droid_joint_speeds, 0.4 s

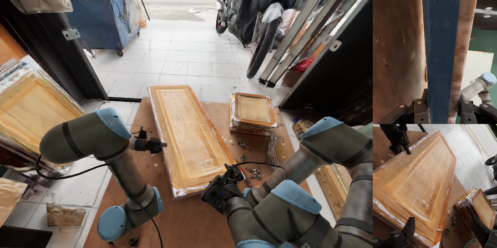R joints 42 -51 -117 -137 49 86, 176 -72 371, 79 12 -60, 55 -55 62, 87. L joints -55 -111 -122 -115 35 74, 416 202 134, 3 -99 -10, 12 -10 99, 42. Camera -60 40 954, 63 4 -77, 7 -100 0

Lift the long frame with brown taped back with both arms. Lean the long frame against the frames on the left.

[0.27, -0.98, -0.70, 0.64, -0.23, 0.15, 0.00, 0.00, 0.00, 0.00, 0.00, 0.00, 0.00, 0.97]
